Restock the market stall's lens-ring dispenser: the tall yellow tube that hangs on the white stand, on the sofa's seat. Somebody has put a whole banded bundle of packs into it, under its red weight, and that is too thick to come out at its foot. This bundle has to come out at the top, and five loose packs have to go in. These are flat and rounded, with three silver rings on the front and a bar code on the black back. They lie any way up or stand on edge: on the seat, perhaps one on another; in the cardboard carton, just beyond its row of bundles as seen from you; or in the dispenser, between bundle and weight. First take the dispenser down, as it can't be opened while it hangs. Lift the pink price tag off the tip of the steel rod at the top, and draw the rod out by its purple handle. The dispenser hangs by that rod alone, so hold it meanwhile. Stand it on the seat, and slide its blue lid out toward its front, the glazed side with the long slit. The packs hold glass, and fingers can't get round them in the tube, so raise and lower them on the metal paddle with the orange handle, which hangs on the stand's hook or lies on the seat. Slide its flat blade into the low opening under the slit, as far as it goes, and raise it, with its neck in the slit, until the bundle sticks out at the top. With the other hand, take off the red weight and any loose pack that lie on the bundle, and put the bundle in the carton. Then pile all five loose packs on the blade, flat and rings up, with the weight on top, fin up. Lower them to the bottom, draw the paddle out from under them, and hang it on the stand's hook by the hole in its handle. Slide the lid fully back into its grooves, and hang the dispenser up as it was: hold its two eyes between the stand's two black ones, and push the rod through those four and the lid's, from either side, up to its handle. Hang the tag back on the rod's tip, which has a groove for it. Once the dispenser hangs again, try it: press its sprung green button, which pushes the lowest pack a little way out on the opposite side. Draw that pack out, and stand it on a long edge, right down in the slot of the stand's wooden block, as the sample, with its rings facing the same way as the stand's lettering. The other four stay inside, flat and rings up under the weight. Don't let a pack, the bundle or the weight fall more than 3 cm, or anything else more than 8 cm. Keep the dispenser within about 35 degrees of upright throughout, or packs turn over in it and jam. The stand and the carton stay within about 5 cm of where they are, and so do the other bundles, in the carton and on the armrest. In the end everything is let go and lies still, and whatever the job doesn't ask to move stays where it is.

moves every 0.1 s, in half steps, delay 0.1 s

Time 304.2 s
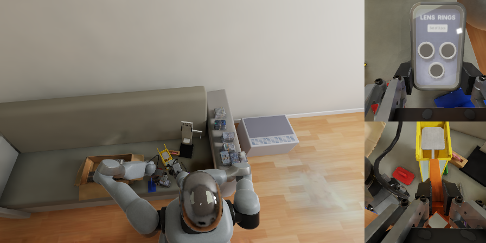C556 R474833374467575558588501548014e588783340 L455884356523597493470500405052e396739328

L502500499500500500527
L502500499500500500527
L502500499500500500520
L500500500500500500505
hold
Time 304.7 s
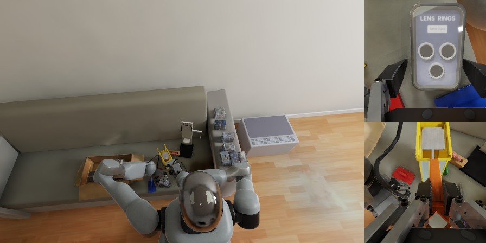C556 R474833374467575558588501548014e588783340 L455884356523597493470500405078e395738327

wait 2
L490466502
L481434501
L484436502501476497500
L495452491500456494500
L505476483501444491512
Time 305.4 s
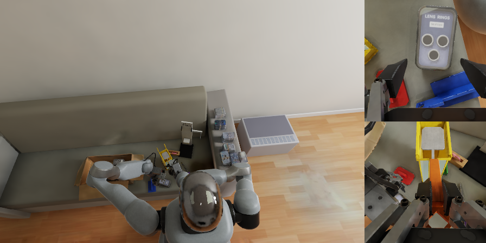C556 R474833374467575558588501548014e588783340 L452873355525597497486500401078e389734319

L516488490503440490512e462524431
L516498479499440492517
L517498481499438492511
L516498486499440492507
L513500484500440494500
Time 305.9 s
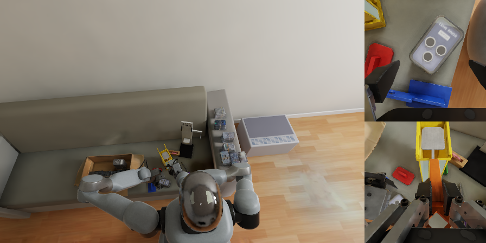C556 R474833374467575558588501548014e588783340 L454872353529595515544501410098e382739305

L514500491499442498500
L516502490496442499500
L516502498496442501500
L516504498494444502500
L519504499494446502500
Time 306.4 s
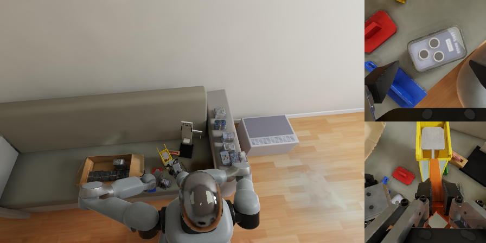C556 R474833374467575558588501548014e588783340 L456873353516595525585500448098e381747300

L516506503497444503500
L513504502498468501500
L508500497497494499500
hold
hold
